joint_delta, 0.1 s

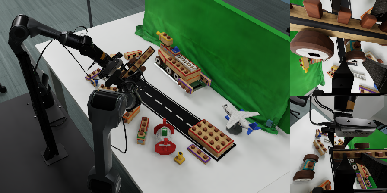R joints 39 101 -51 -42 -38 -17, 312 73 174, 42 87 -25, 71 -14 69, 45. L joints -25 80 -45 8 22 66, 329 166 122, 59 -19 -79, -80 3 -60, 51. Camera -192 -832 994, 41 62 -67, 84 -55 0

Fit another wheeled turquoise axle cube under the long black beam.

R498501499503506503455 L455478514555512431459
